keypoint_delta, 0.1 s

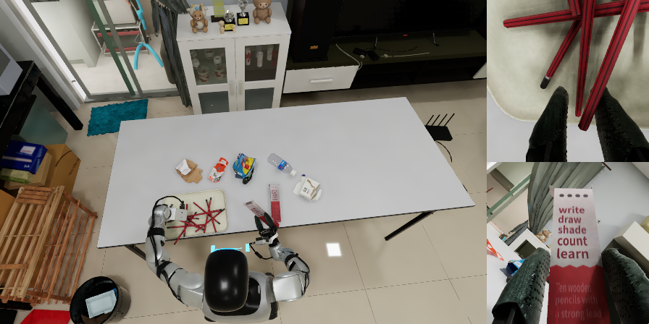R 74 1070 409, -42 -50 76, 74 -67 -3, 42. L -338 1150 440, -1 95 30, -8 30 -95, 18. Camera 1185, 0 84 54, 100 0 0

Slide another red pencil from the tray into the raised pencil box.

R500500500531472499469528502 L497515504498498504498501495
